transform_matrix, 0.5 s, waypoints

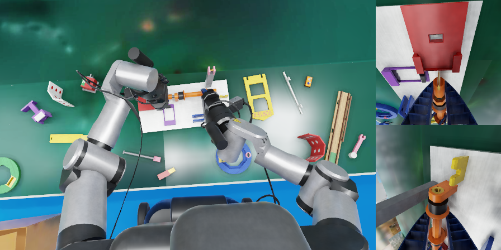R 451 -47 45, 68 21 -70, -71 -7 -70, 25. L 449 79 47, 1 -27 -96, 100 5 0, 18. Camera 184 21 1071, 15 -1 -99, -6 -100 0
right matrix: 0.197 -0.708 0.678 0.451 -0.975 -0.068 0.212 -0.047 -0.104 -0.703 -0.704 0.045; gripper: 0.025
left matrix: -0.053 0.999 0.013 0.449 0.962 0.054 -0.268 0.079 -0.268 -0.002 -0.963 0.047; gripper: 0.018

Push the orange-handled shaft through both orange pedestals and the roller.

right matrix: 0.192 -0.706 0.682 0.451 -0.977 -0.069 0.204 -0.047 -0.097 -0.705 -0.703 0.045; gripper: 0.024
left matrix: -0.055 0.998 0.016 0.450 0.961 0.057 -0.270 0.067 -0.270 0.001 -0.963 0.047; gripper: 0.015
